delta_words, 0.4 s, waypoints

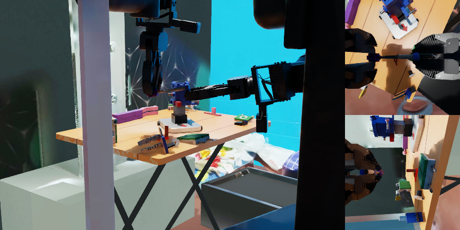R 48 181 1191, -94 19 28, -29 0 -96, 11. L -58 173 1222, -5 100 2, -30 0 -95, 20. Camera 311, 0 20 98, 100 0 0

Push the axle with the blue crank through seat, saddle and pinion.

R right 9 up 2 near 3 tipaway 0 close 11 L right 0 close 20
